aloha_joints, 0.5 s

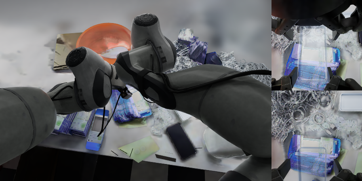R joints 33 25 -1 -97 1 121 87, 563 53 197, -1 0 -100, -82 -58 1, 88. L joints -45 -2 27 -141 -32 155 65, 519 116 190, 23 -34 -91, -82 -57 1, 63. Camera 152 30 898, 46 6 -89, 12 -99 0
[-0.783, -0.027, 0.472, -2.464, -0.566, 2.704, 1.136, 0.71, 0.584, 0.430, -0.018, -1.690, 0.022, 2.115, 1.513, 1.00]

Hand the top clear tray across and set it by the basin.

[-0.771, -0.037, 0.479, -2.478, -0.564, 2.722, 1.133, 0.70, 0.539, 0.350, -0.030, -1.737, -0.017, 2.110, 1.381, 0.99]
